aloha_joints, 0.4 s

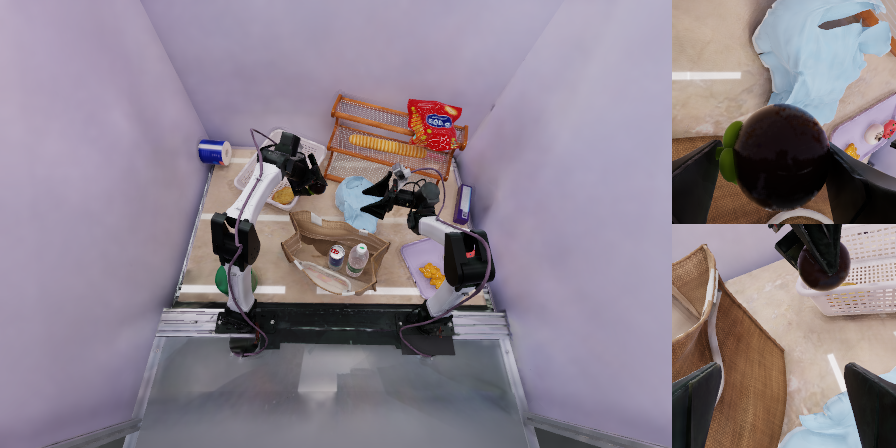R joints 8 103 54 61 -72 29, 370 -83 220, 17 98 7, 94 -14 -30, 85. L joints -18 116 112 -54 21 -41, 437 86 185, 36 -47 -81, 21 -80 56, 67. Camera -108 49 967, 45 -4 -89, 0 -100 5
[-0.318, 2.029, 1.957, -0.951, 0.361, -0.713, 0.78, 0.143, 1.792, 0.942, 1.066, -1.260, 0.513, 1.00]

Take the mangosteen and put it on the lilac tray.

[-0.377, 2.072, 2.024, -1.037, 0.547, -0.650, 0.49, 0.215, 1.835, 0.975, 1.069, -1.165, 0.465, 1.00]
